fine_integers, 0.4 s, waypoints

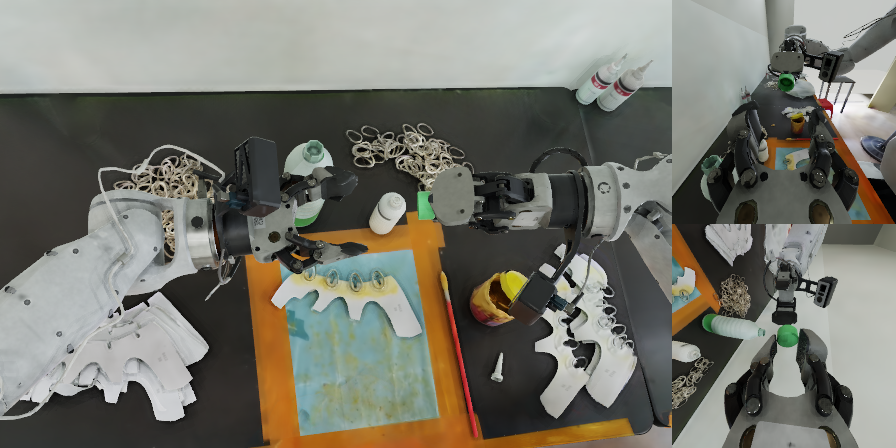R 379 -13 308, 3 97 -23, 0 23 97, 28. L 376 71 281, 9 -98 16, -100 -9 1, 65. Camera 149 193 885, 33 -16 -93, -4 -99 15
37883,-1262,30774,297,24459,19266,2818,37589,7130,28118,11517,-10499,13444,6453

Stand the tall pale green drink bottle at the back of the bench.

37436,-1071,31721,267,26701,15116,1280,37637,11244,24708,13042,-10133,14110,11159
